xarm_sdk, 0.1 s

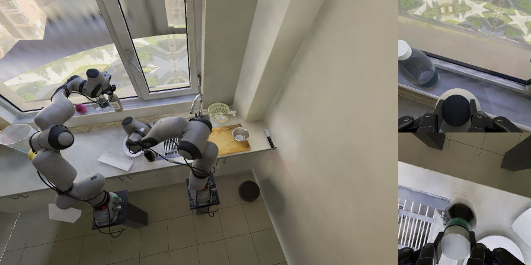R 289 24 236, 2 -2 -100, -27 96 -2, 37. L 768 260 410, 50 14 -86, 29 -96 1, 37. Camera -376 -274 1322, 56 -10 -82, -18 -98 0
right.set_servo_cartesian([289.4, 23.5, 235.6, -178.6, 0.8, -164.5])
right.set_gripper_position(352)
left.set_servo_cartesian([767.8, 260.1, 409.9, 179.2, -31.1, 17.5])
left.set_gripper_position(356)

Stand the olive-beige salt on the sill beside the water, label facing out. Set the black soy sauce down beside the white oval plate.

right.set_servo_cartesian([288.2, 71.8, 238.5, -179.7, -0.1, -158.9])
right.set_gripper_position(2)
left.set_servo_cartesian([812.0, 281.1, 422.6, 179.9, -32.0, 19.3])
left.set_gripper_position(3)
